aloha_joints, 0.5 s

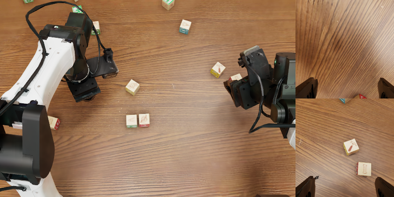R joints -3 72 45 -24 -18 -21, 335 -214 142, 61 27 -74, 42 -91 1, 66. L joints -10 111 84 -65 -1 56, 350 193 79, -3 1 -100, -92 -40 2, 61. Camera 28 30 890, 33 -1 -94, -3 -100 0
[-0.166, 1.946, 1.474, -1.131, -0.012, 0.978, 0.63, -0.046, 1.260, 0.780, -0.424, -0.310, -0.362, 0.68]

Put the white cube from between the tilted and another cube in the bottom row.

[-0.006, 2.047, 1.662, -1.200, -0.013, 0.971, 0.63, 0.019, 1.549, 1.090, -0.674, -0.213, -0.522, 0.65]
